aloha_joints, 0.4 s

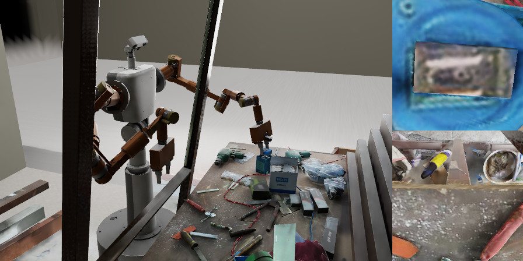R joints 139 -36 -108 -115 90 121 -121, 342 -454 174, 0 0 -100, -2 100 0, 84. L joints 12 94 -36 -46 -53 84 -38, 685 92 121, 25 -7 -97, -29 -96 0, 53. Camera 934 -1678 875, -32 88 -34, 94 34 0
[0.214, 1.635, -0.626, -0.810, -0.925, 1.471, -0.661, 0.63, 2.422, -0.625, -1.883, -2.013, 1.566, 2.112, -2.108, 1.00]

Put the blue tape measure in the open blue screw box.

[0.217, 1.640, -0.619, -0.804, -0.923, 1.467, -0.658, 0.50, 2.422, -0.625, -1.883, -2.013, 1.566, 2.112, -2.108, 1.00]
